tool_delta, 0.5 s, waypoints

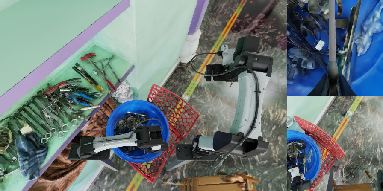R 331 562 419, 0 88 47, 100 1 -1, 98. L 22 1207 275, -26 86 43, 96 18 21, 12. Camera 868, 1 87 49, 100 -1 0

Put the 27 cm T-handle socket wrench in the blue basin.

R500500500500500500500 L476494537499493497494
